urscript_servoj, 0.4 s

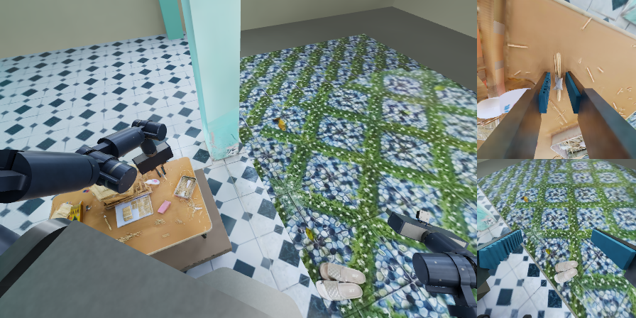R joints 111 -91 72 78 -10 -53 -157, 634 -404 168, 74 0 -68, 0 -100 -1, 92. L joints -126 -78 96 -28 -14 65 -57, 533 591 14, 0 0 -100, 90 -43 -1, 20. Torso joints 491. Base. Head 22 52. Camera 145 29 860, 57 23 -79, 38 -93 1
servoj([1.9362, -1.5804, 1.2603, 1.3575, -0.1772, -0.9242, -2.7484]) # right
rq_move(1) # right
servoj([-2.1969, -1.3690, 1.6762, -0.4954, -0.2447, 1.1304, -0.9877]) # left
rq_move(199) # left
set_torso([0.491])
set_base([0.000, 0.000, 0.0000])
set_head([0.3854, 0.9072])

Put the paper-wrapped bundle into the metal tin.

servoj([-2.2109, -1.3693, 1.6855, -0.4612, -0.2523, 1.1119, -0.9841]) # left
rq_move(201) # left
set_base([0.000, 0.000, -0.0005])
set_head([0.3831, 0.9056])
